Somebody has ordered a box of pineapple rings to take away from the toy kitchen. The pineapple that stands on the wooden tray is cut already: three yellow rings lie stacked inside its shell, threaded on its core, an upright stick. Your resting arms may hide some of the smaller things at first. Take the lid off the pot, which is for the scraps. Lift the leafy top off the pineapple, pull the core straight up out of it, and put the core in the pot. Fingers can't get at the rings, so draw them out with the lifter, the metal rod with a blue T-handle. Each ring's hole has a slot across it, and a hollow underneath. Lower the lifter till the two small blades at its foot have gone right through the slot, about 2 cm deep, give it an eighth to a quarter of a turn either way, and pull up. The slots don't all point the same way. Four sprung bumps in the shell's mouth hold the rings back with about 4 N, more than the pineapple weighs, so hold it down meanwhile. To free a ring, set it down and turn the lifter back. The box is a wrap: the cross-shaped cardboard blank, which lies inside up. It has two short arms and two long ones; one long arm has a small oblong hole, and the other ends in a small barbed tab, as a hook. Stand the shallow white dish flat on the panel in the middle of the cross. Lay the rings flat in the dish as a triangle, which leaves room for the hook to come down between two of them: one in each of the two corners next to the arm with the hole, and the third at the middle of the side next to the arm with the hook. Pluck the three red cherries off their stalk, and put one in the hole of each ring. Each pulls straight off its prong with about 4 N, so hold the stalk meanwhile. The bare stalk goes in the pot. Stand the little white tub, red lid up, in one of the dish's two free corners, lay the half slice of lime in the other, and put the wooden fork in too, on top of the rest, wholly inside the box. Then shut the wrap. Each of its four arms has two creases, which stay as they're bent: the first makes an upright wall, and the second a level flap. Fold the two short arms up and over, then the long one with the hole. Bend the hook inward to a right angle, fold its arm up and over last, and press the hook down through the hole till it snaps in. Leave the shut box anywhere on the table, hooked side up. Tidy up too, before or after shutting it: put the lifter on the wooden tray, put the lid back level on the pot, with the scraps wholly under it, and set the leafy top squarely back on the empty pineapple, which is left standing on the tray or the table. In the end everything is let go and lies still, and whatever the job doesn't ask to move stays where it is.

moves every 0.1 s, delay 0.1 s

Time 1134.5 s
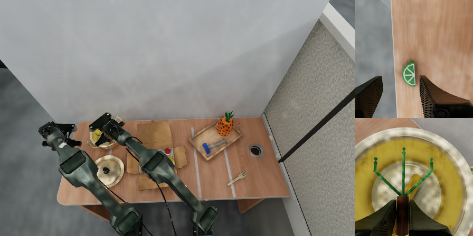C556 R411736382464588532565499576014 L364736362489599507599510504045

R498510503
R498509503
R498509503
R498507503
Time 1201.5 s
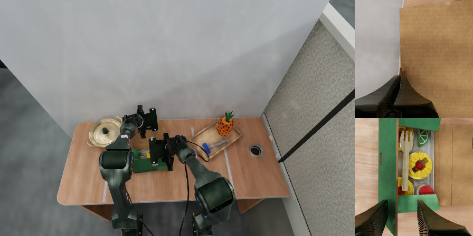C556 R483727351472594520485476596031 L458731400511585552512551415002

R499517516500501501500 L500503498
R499516513 L500503498
R499516511 L500503498
R499515509499501501500 L500503498
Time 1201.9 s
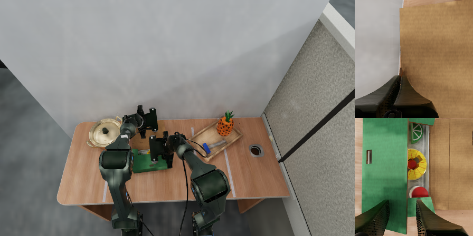C556 R482732356472594520485475596030 L458731400511585552512551415002

R500512507 L500502498
R500511505 L500502498
R500512504498501500500 L500502498
R500513504 L500502498
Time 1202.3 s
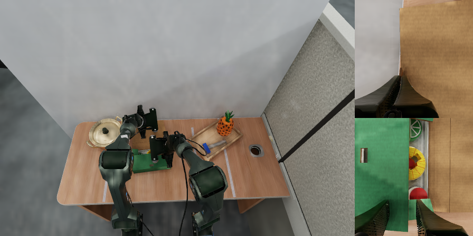C556 R482734357471594519485476596030 L458731400511585552512551415002

R500513504 L500502498
R500510504
R500508503
R500506503
